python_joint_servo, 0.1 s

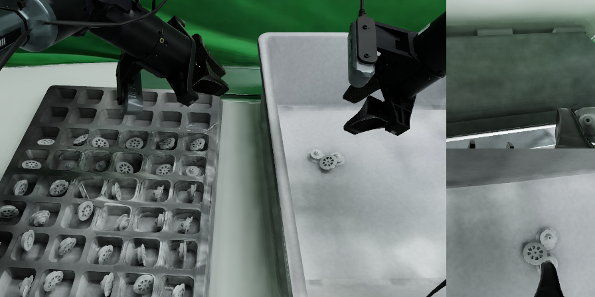R joints 9 112 -94 26 60 -85, 441 -144 129, 21 41 -89, 98 -13 17, 48. L joints -15 125 -108 -44 55 -92, 488 49 138, 24 -67 -70, 97 19 15, 23. Camera 29 33 509, 66 1 -75, 2 -100 1
right.servo_j([0.165, 1.957, -1.646, 0.461, 1.053, -1.488])
right.gripper.move(0.048)
left.servo_j([-0.256, 2.179, -1.877, -0.776, 0.967, -1.601])
left.gripper.move(0.023)

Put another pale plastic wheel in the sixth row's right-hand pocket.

right.servo_j([0.200, 2.004, -1.698, 0.331, 1.080, -1.594])
left.servo_j([-0.251, 2.239, -1.994, -0.634, 1.021, -1.745])
left.gripper.move(0.004)
